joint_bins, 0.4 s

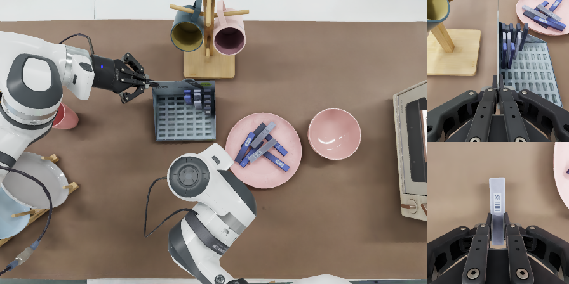R joints 43 19 1 -108 0 126 49, 427 32 46, -2 -1 -100, -6 -100 1, 17. L joints -1 29 -12 -91 -52 117 108, 683 157 131, 1 -77 -63, -100 -1 0, 3. Camera 439 -1 854, 12 0 -99, -1 -100 0

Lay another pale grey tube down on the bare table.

128 131 128 127 128 133 128 0 128 128 128 128 128 128 128 0
